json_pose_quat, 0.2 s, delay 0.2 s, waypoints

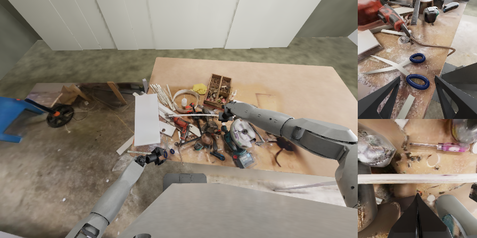R 569 -297 79, -1 0 -100, -11 -99 0, 0. L 314 174 21, 31 -71 -64, -92 -40 0, 76. Base. Camera 163 58 949, 44 1 -90, 0 -100 -1
{"right": {"position": [0.569, -0.297, 0.079], "rotation": [0.001, 0.998, -0.058, -0.003], "gripper": 0.000}, "left": {"position": [0.314, 0.174, 0.021], "rotation": [0.232, 0.757, -0.494, 0.358], "gripper": 0.076}, "base": [0.000, 0.000, 0.000]}

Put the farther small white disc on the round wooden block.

{"right": {"position": [0.567, -0.299, 0.071], "rotation": [0.002, 0.998, -0.058, -0.003]}, "left": {"position": [0.315, 0.171, 0.015], "rotation": [0.234, 0.757, -0.494, 0.358]}}
